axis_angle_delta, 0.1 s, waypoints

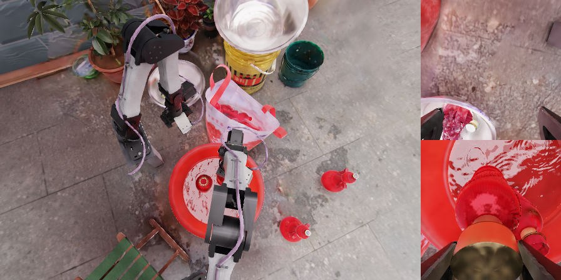R 271 47 304, -3 -2 -100, -81 -59 3, 47. L 181 363 268, -6 -1 -100, -98 -18 6, 77. Camera 137 -59 1167, 14 28 -95, 89 -46 0

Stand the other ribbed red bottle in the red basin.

right position: 0.3 0.8 -4.1; rotation: 0.62 -0.74 -0.27 2.0; gripper: 0.2
left position: 0.9 -4.1 1.4; rotation: 0.09 -0.43 -0.90 6.2; gripper: 7.8
